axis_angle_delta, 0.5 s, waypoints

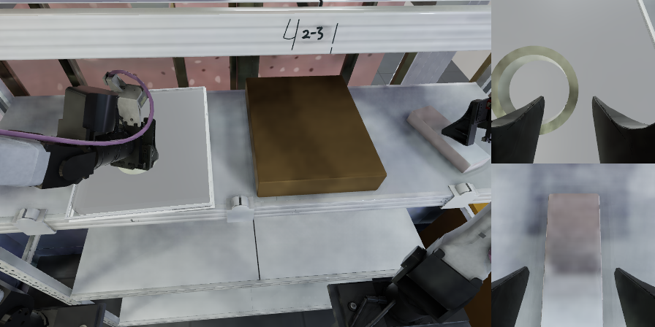R 367 -594 71, 83 28 -48, 30 -95 -2, 87. L 334 157 65, 75 -26 -61, -31 -95 3, 49. Camera -95 -16 568, 61 -7 -79, -8 -100 3

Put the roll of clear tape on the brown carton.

right position: 0.0 0.0 0.0; rotation: -0.58 -0.81 0.10 0.1
left position: 1.2 -0.3 1.4; rotation: 0.21 -0.98 0.01 2.6; gripper: 4.9
